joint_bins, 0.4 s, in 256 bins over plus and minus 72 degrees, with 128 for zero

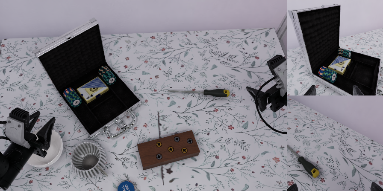R joints -7 90 44 17 -30 -27, 430 -363 152, 81 41 -43, 52 -83 19, 95. L joints -24 72 14 50 -1 2, 327 256 164, 91 -39 -14, -40 -92 -4, 45. Camera 17 -18 811, 50 1 -87, -3 -100 -2

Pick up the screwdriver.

133 149 170 75 128 96 255 109 138 136 128 139 129 122
